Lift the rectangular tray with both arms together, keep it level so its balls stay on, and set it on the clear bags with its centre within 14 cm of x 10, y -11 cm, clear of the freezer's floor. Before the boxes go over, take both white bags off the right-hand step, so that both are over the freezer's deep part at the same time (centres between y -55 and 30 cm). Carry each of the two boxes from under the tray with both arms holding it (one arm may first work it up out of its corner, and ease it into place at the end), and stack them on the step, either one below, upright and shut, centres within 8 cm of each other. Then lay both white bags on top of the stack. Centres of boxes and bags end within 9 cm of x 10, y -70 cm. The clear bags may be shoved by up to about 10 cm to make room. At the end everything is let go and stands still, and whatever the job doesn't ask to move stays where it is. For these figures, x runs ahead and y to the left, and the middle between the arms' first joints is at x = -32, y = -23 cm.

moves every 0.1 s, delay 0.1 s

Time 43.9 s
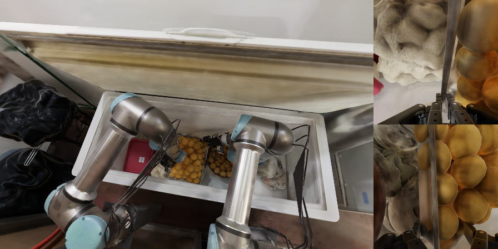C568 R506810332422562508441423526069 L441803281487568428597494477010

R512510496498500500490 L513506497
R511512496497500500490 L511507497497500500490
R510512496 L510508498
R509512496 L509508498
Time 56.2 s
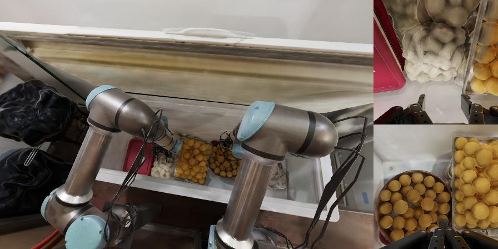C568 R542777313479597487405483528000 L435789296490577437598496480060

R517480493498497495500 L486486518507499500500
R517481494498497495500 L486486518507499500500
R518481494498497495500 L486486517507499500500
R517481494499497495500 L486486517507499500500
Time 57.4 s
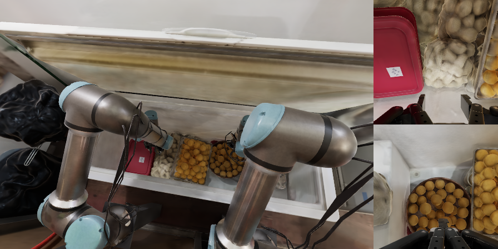C568 R554766307494598480402499522000 L424780307492586449598499481060

R517489496498498493500 L483489515506499499500
R516490496498498492500 L483489515506499499500
R516492496498499492500 L482489515506499499500
R515493497498499492500 L481489515505499499500
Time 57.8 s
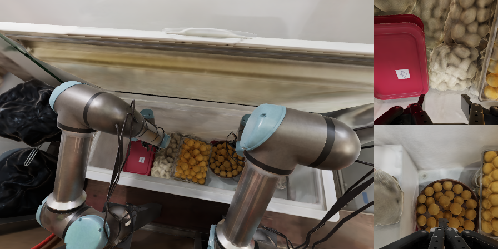C568 R558763306501598478402505520000 L420777310492588453598499482060

R515493497498499492500 L481490515505500499500
R515493497498499492500 L480490515505500500500
R515493497498499492500 L480490514505500500500
R515494498499499492500 L481490514505500500500
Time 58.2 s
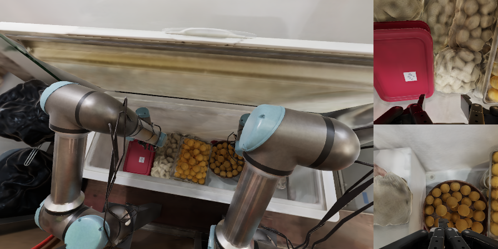C568 R561762304507597476403512519000 L415775313493590457598499482060

R515495498499499492500 L481491513505499499500
R515495498499499492500 L480491513505499499500
R514496499499500491500 L479492513505499499500
R514497498498500491500 L479492513505500499500
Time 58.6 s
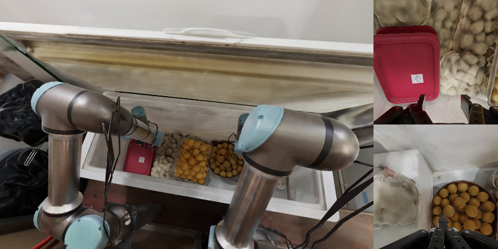C568 R565761303514596475403518518000 L411773316493592460598500483060

R514497498498500491500 L478492513505500499500
R514498498498500492500 L478492513505500499500
R514498498498500492500 L478492513505500499500
R513498498498499492500 L479492512504500500500
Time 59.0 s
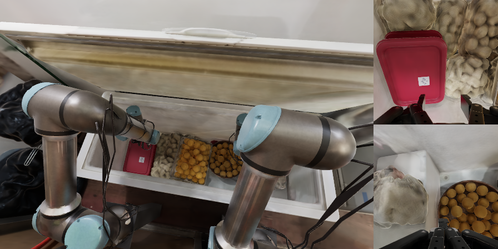C568 R568761303520594473405526518000 L406772319494593464599500483060

R513499499498500492500 L479493512504500500500
R513499499499500492500 L479493512504500500500
R513500499499500492500 L478493512504500499500
R513500499499500492500 L478493512504500499500
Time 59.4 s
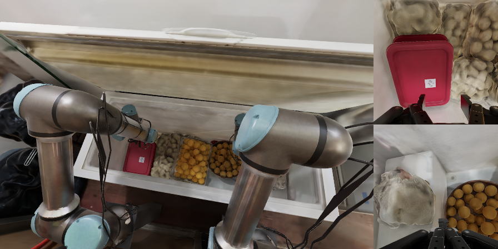C568 R571761302526592471407532517000 L401770321494594467598500483060

R513500499499500491500 L478493512504500499500
R513500499498500491500 L477493512504500499500
R513500499498500492500 L478493512504500499500
R512500499498500492500 L478494511504500499500
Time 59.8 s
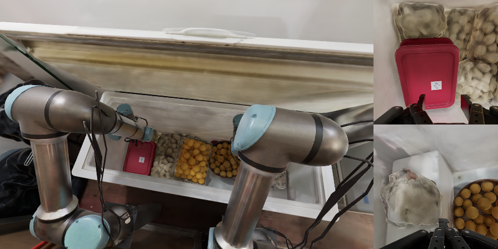C568 R574761301533590470409539516000 L396769324495595470598500483060

R509500499499500494500 L484495509503500499500
R511500499499500493500 L489496507
R512501499499500492500 L493497505
R514501499498500490500 L496498504
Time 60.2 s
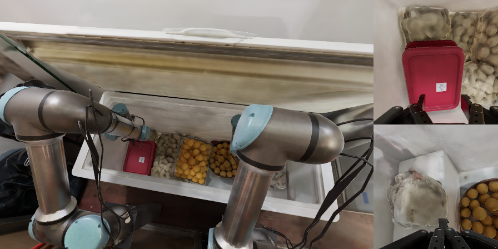C568 R577761301538587469412544516000 L391768325495596472598500483060

R515501499498500490500 L498498504
R515501499498500490500 L499498503
R514501499498500491500 L500499502
R512501500499500492500
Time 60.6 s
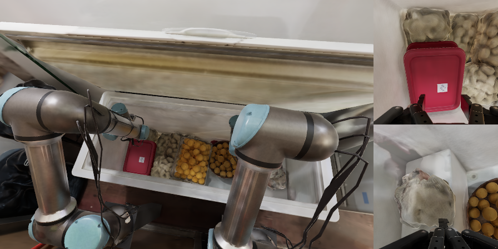C568 R580761300545583467415551515000 L391767326496596472598500483060

R510501500499500493500
R509500500499500493500
R509500500499500494500
R508500500499500494500
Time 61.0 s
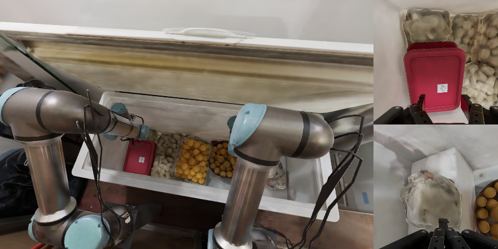C568 R583762300550580466419556514000 L391767326496596473598500483060

R508500500499500495500
R507500500499500495500
R506500500500500496500
R506500500500500496500
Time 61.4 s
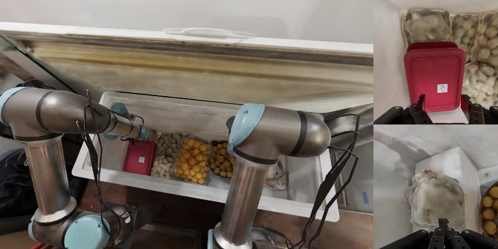C568 R585762299553577465421560513000 L391767326496596473598500483060

R505500500500500496500
R505500501500500496500
R505500501500500497500
R505500501500500497500
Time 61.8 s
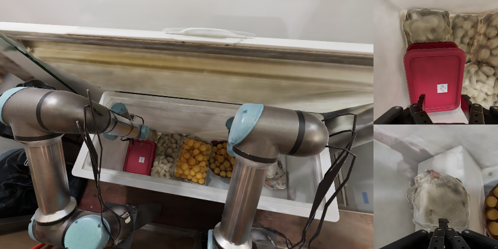C568 R586762299555575465423563513000 L391767326496596473598500483060

R505500501500500497500
R505500501500500497500
R505500501500500497500
R504500501500500497500
